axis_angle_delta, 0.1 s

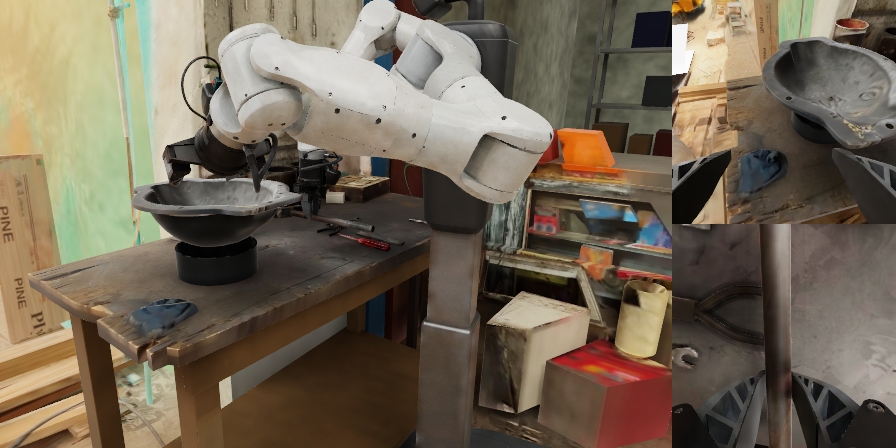R 389 -52 53, 3 1 -100, 9 100 1, 18. L 258 505 263, 71 -40 -57, -49 -87 0, 80. Camera -250 1081 416, 42 -86 -29, -90 -44 0

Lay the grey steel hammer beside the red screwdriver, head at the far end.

right position: -2.8 6.3 -1.4; rotation: -0.13 0.03 -0.99 5.1; gripper: 0.0
